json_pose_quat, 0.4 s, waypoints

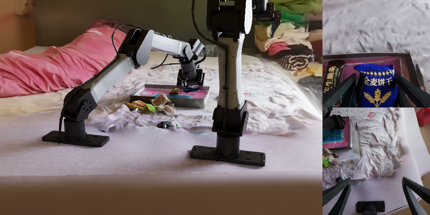R 268 -273 309, 48 -1 -88, -1 -100 1, 98. L 609 -15 38, 65 -3 -76, 1 -100 5, 68. Camera -917 -303 420, 92 26 -29, 27 -96 0
{"right": {"position": [0.268, -0.273, 0.309], "rotation": [0.004, 0.969, -0.002, 0.249], "gripper": 0.098}, "left": {"position": [0.609, -0.015, 0.038], "rotation": [0.023, 0.938, 0.012, 0.345], "gripper": 0.068}}

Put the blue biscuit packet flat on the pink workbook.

{"right": {"position": [0.268, -0.273, 0.310], "rotation": [0.004, 0.968, -0.002, 0.249]}, "left": {"position": [0.610, -0.015, 0.040], "rotation": [0.025, 0.936, 0.011, 0.351], "gripper": 0.063}}
